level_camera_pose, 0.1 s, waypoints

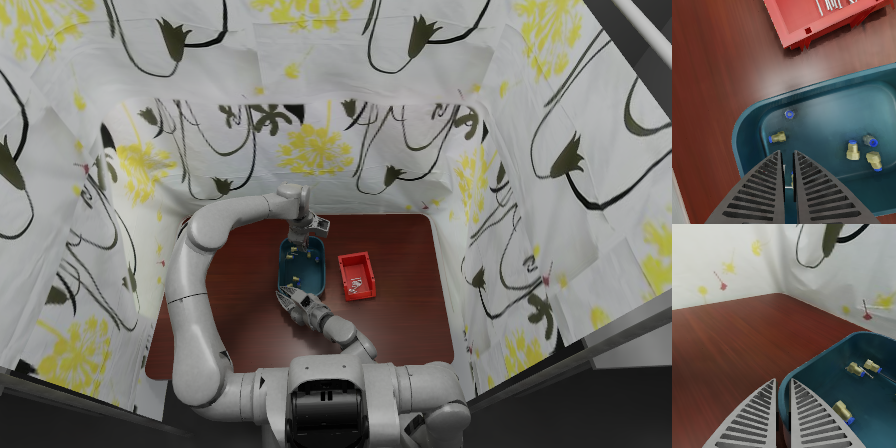R -173 1227 530, -65 46 60, 64 -9 76, 12. L -99 1202 692, 2 100 6, -23 7 -97, 11. Camera 1289, 1 83 55, 100 -1 0
R457807383435546560564491576012 L475801423502600506477507403011

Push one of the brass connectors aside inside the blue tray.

R457807382436547560565491576008 L470806425502600506476507403012
